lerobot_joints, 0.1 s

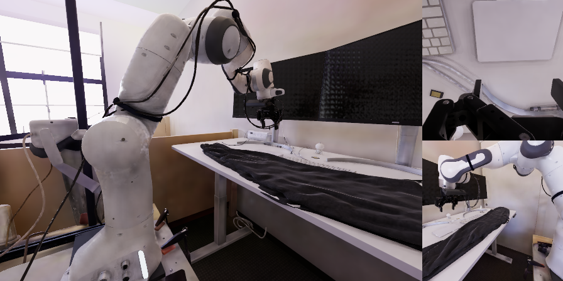R joints -16 26 37 -87 -23 125 28, 729 166 153, 28 3 -96, 1 100 3, 82. Camera -40 -444 242, 53 83 -17, 84 -54 0
{"j1.pos": -16.4, "j2.pos": 25.9, "j3.pos": 37.1, "j4.pos": -87.1, "j5.pos": -23.0, "j6.pos": 124.5, "j7.pos": 27.9, "grip.pos": 92}

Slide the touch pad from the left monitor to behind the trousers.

{"j1.pos": -26.2, "j2.pos": 5.9, "j3.pos": 40.3, "j4.pos": -105.6, "j5.pos": -11.3, "j6.pos": 128.2, "j7.pos": 20.0, "grip.pos": 98}
